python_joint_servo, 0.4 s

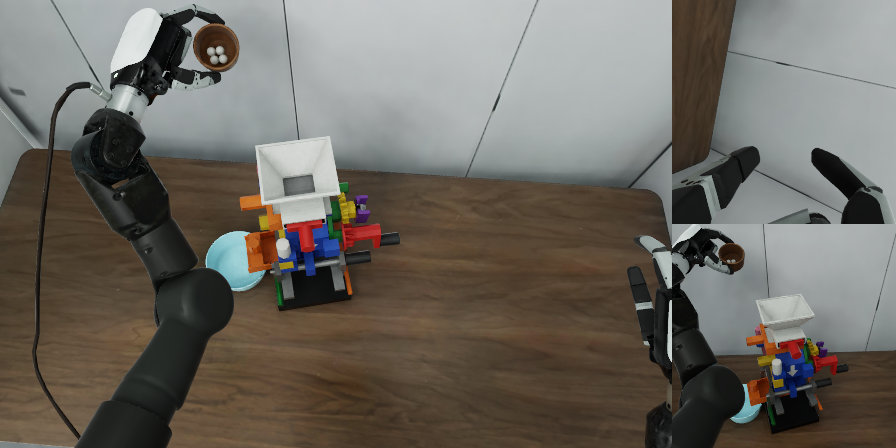R joints 8 -60 -24 -28 -30 5 -11, 392 -408 375, 90 11 -43, 39 24 89, 39, tips -6 127 182, -7 184 178, -16 123 108, -30 128 112, -51 130 118. L joints -75 1 50 16 77 -6 -54, 663 165 402, 35 -77 -53, 81 -3 58, 63, tips 52 119 170, 48 202 164, 39 129 100, 54 131 101, 76 130 103. Camera 102 -56 1005, 44 4 -90, 8 -100 0
right.servo_j([0.141, -1.042, -0.419, -0.482, -0.527, 0.087, -0.200])
right.gripper.move(0.039)
right.move_thumb(-0.006, 0.127, 0.182)
right.move_index(-0.007, 0.184, 0.178)
right.move_middle(-0.016, 0.123, 0.108)
right.move_ring(-0.030, 0.128, 0.112)
right.move_little(-0.051, 0.130, 0.118)
left.servo_j([-1.308, 0.021, 0.875, 0.275, 1.336, -0.113, -0.944])
left.gripper.move(0.063)
left.move_thumb(0.052, 0.119, 0.170)
left.move_index(0.048, 0.202, 0.164)
left.move_middle(0.039, 0.129, 0.100)
left.move_ring(0.054, 0.131, 0.101)
left.move_little(0.076, 0.130, 0.103)

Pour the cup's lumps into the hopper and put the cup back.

right.gripper.move(0.044)
right.move_index(-0.007, 0.183, 0.178)
left.servo_j([-1.357, 0.067, 0.694, 0.250, 1.225, -0.131, -1.087])
left.gripper.move(0.016)
